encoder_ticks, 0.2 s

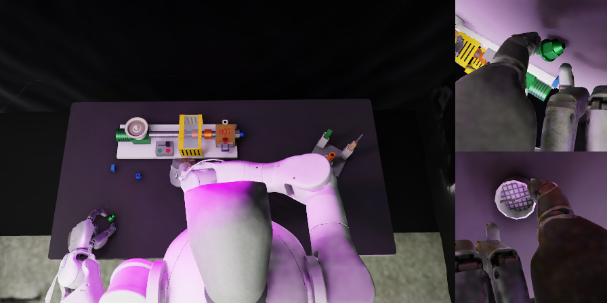R joints 81 -2 -17 83 -127 32 -14, 385 138 49, 36 -24 -90, -53 -85 2, 53, tips -55 -62 202, -52 -126 202, -28 -77 98, -6 -78 91, 12 -85 82. L joints -43 -22 122 105 -116 1 14, 240 420 20, 46 -43 -78, 70 72 2, 34, tips -48 75 197, -48 120 197, -26 79 99, -6 81 93, 13 87 83. Camera 22 17 1262, 35 -1 -94, -3 -100 0
2968,2030,1853,2987,597,2416,1891,53,-55,-62,202,-52,-126,202,-28,-77,98,-6,-78,91,12,-85,82,1560,1802,3440,3242,724,2058,2212,34,-48,75,197,-48,120,197,-26,79,99,-6,81,93,13,87,83

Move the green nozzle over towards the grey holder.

2968,2030,1853,2987,597,2416,1891,56,-55,-63,202,-52,-125,201,-28,-77,98,-6,-78,91,12,-85,82,1566,1802,3434,3235,720,2054,2212,36,-48,75,197,-48,120,197,-26,79,99,-6,81,93,13,87,83
